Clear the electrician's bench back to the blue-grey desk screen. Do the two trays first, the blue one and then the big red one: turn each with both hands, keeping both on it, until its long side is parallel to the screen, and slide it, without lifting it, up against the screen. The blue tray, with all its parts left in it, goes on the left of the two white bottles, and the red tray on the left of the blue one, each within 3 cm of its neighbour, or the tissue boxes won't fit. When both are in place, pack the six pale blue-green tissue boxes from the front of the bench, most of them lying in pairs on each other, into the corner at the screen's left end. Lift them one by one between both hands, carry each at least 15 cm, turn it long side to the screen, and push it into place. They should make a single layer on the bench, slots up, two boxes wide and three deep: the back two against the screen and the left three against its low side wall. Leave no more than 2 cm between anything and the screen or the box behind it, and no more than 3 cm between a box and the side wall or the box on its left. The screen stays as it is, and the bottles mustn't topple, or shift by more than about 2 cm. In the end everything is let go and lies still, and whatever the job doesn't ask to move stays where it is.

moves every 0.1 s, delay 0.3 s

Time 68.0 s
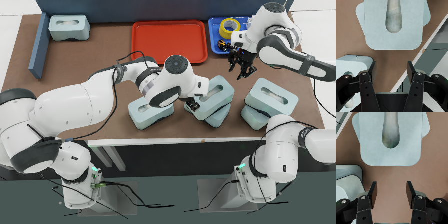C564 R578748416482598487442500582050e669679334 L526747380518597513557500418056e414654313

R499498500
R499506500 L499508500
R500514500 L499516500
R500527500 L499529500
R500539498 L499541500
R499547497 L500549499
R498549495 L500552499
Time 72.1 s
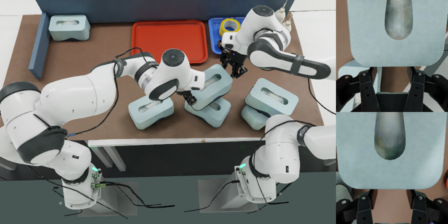C564 R569752419482598491444498583050e666676340 L523752389518598512556500417056e416654318

R432493468490501510500 L513475523505506487500
R436493466491500510500 L517475520505505487500
R430493469491501510500e490502533 L511475523506506488500
R434493467491500510500 L515475520506506488500
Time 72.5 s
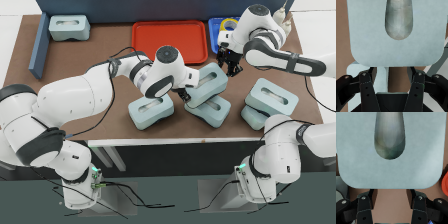C564 R564752422481598491447497585050e663674344 L517752393518598511553500415056e414654317

R437493466490500511500 L519474518506505487500
R431493468490501511500 L513475521505506487500
R435493467491500511500 L517475519505505487500
R438493466491500510500 L521474517506505488500
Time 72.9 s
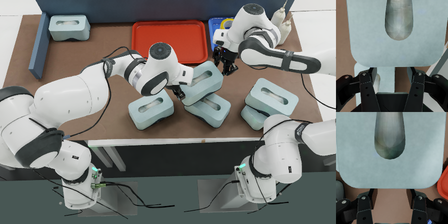C564 R560752423481598492449497586050e660673346 L513753396518598511551500414056e413654316

R431493469491501510500 L513475521506506488500
R434493467491500510500 L517475518506506488500
R436493466491500510500 L520475516505505488500
R430493468491501510500 L513476519505506488500
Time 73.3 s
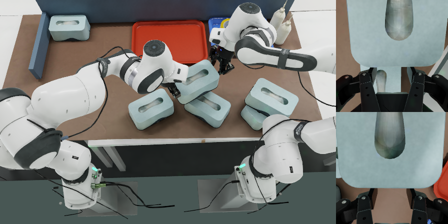C564 R557752425480598492451497587050e658672349 L509753398518598511550500413056e412654315

R434493466491500510500 L517476517505506488500
R437492466491500510500 L521475515505505488500
R431492468491501510500 L515476518506506488500
R435492467491500510500 L519476515506505488500
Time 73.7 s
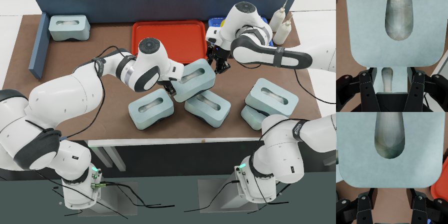C564 R553752426479598493453497588050e655670351 L504753401518598510547500412056e411654314

R438492466491500510500 L522476513505505488500
R431492468492501510500 L515476516505506488500
R435492466492501510500 L519476514505506488500
R438492466492500510500 L522476513505505488500
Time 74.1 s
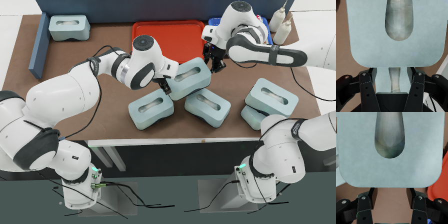C564 R548752428479597493455497589050e651669354 L499754404518598510545501411056e410654313

R432492468492501510500 L516477516505506489500
R435492467492500510500 L520477513505505488500
R426492470492502510500 L510478518505507489500
R431492469492501509500 L516478515505506489500
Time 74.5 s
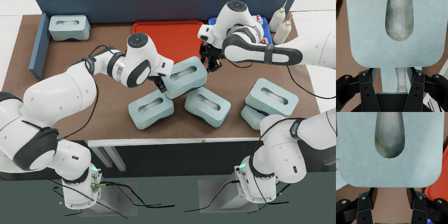C564 R545752429478597494457496590050e648668356 L495754406518598509543501410056e409654313

R437492467492500509500 L522477512505505489500
R432492469492501509500e482502524 L516478514505506489500
R436492467492501509500 L521477512506505488500
R427492470492502510500 L510478516506507489500
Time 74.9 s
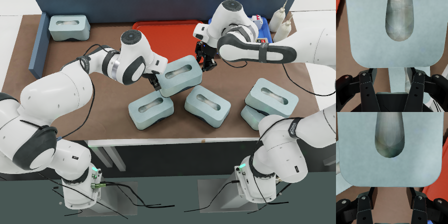C564 R540753431477597494459496591050e645667358 L490754409518598509541500409056e408653313

R432492469492501510500 L516478513506506489500
R437492467492500510500 L522477510505505489500
R432492469492501509500 L516478513505506489500
R436492468492501509500 L521478511505506489500
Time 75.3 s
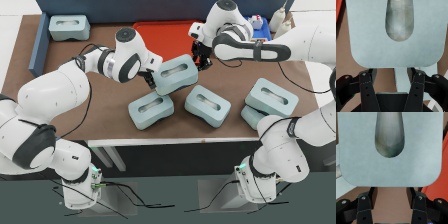C564 R535753432477597495462496592050e641666360 L484755411518598508538501408056e407653312

R427492471493503510500 L511479515505508489500
R433492469493502509500 L517479512505507489500
R426492471493503509500 L509480514505508490500
R433492469493502509500 L517480511505506490500
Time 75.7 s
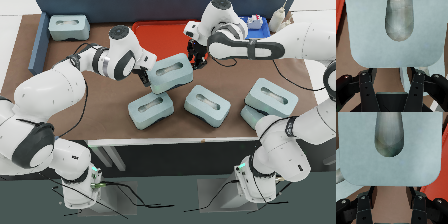C564 R530753433476597495464496593050e636665362 L479755414519598508536500407056e406653312

R426492471493503510500 L510481513505507490500
R432492470493502509500 L517481510505506490500
R425492471493503510500 L509482512505508491500
R432491470493502509500 L517481509504507491500
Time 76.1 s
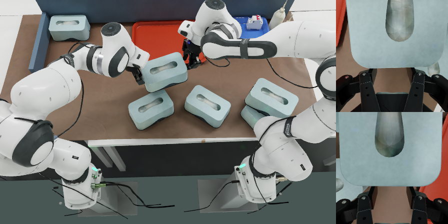C564 R524753434476597496467496594050e631664364 L473755417519598507533500406056e405653313

R425492471492503510500 L510482511504508491500
R433492469492502510500 L517482508504507491500
R426493471493503510500 L510483510505508491500
R433493470493502510500 L518483507505507491500
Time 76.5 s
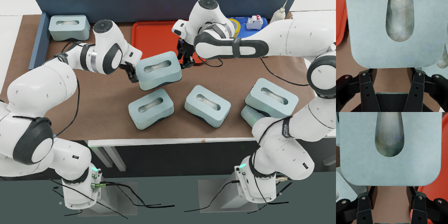C564 R517753436475597496470496595050e625663366 L466756420519598506530500405056e405653313

R426494471493504510500 L510484509504509492500
R433494469492503509500 L518484505504508492500
R426495470492504509500 L510485508504509492500
R433494470492503509500 L518485505504508493500
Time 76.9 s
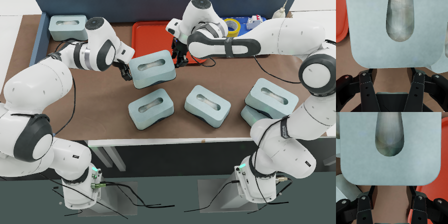C564 R511753437474597497472496596050e620663368 L459756423520598505528500404056e404653313

R426495471492504510500 L511486507504509493500
R434496469492503510500 L519486504504508493500
R427497470492505510500 L512488506503510493500
R434498469492504510500 L519488503503509494500
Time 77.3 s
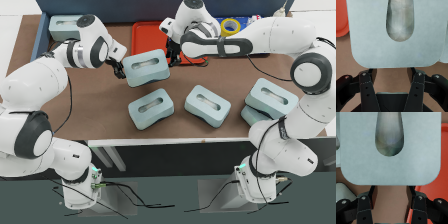C564 R504753438474597498475495597050e614663370 L451756425521598505525500403056e403653314

R427499471492505510500 L512490505502510494500
R434500471492504510500 L520490502502509494500
R427501472492505510500 L513492505502510494500
R422506474492506510500 L507496506501511494500
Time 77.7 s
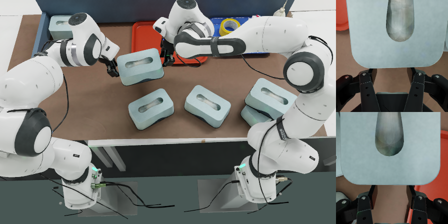C564 R497753439474596499479495598050e610664372 L444756427521598505522500402056e402653314

R428506474492505510500 L514496505501510494500
R425511475492506510500 L510501505500511494500
R423517477492506509500 L508505506500511494500
R430518477491505509500 L515503505500510494500
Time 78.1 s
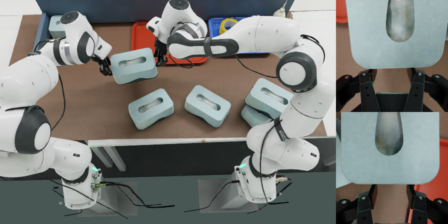C564 R489752439473596500482495598050e605665373 L436756430521598505518501402056e401653315

R426524478491506509500 L510505506500510494500
R436524479490504509500 L520501505500509494500
R430530480490505510500 L514503507500510494500
R438529480490504509500 L521499505500508494500
